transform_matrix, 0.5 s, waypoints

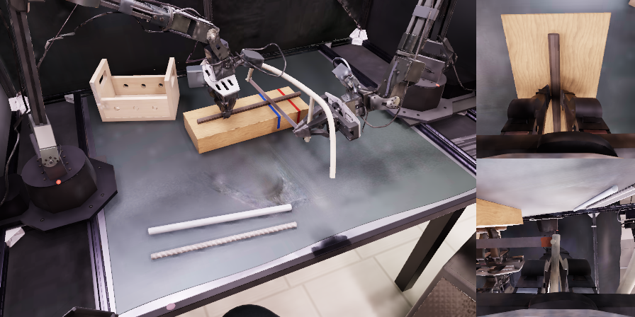R -93 -40 106, 7 98 -16, -99 9 11, 2. L 93 68 64, 0 -14 -99, 100 2 0, 12. Camera -619 305 596, 68 -26 -68, -36 -93 -1
right matrix: -0.122 -0.990 0.072 -0.093 -0.151 0.090 0.984 -0.040 -0.981 0.109 -0.161 0.106; gripper: 0.002
left matrix: -0.020 1.000 0.004 0.093 0.990 0.020 -0.140 0.068 -0.140 0.001 -0.990 0.064; gripper: 0.012

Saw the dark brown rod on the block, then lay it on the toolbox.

right matrix: -0.088 -0.994 0.068 -0.132 -0.184 0.083 0.979 -0.049 -0.979 0.073 -0.190 0.091; gripper: 0.000
left matrix: -0.020 1.000 0.004 0.092 0.990 0.020 -0.140 0.068 -0.140 0.001 -0.990 0.064; gripper: 0.000
